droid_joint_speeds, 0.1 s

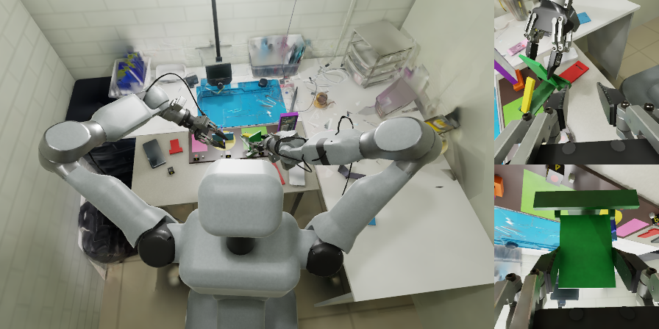R joints -99 -60 59 126 -46 -2 -18, 494 -32 165, 60 45 -67, -60 80 0, 60. L joints 112 42 -66 -91 -80 -16 67, 431 90 226, -17 -79 -59, -96 27 -9, 33. Camera -187 -14 1140, 50 1 -87, 4 -100 1

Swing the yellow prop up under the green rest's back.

[-0.55, -0.47, 0.31, -0.37, 0.68, -0.58, -0.81, 0.81, 0.00, 0.00, 0.00, 0.01, 0.00, 0.00, 0.00, 0.66]
